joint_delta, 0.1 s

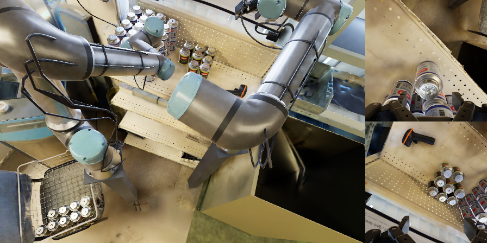R joints 44 -127 111 -96 -69 -41, 378 -372 425, 49 0 -87, 2 100 1, 88. L joints 36 -85 121 -135 -72 -63, 461 31 128, 34 6 -94, -17 98 0, 79. Camera -298 107 876, 45 -20 -87, -22 -97 11

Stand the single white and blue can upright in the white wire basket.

L510529507462498510478
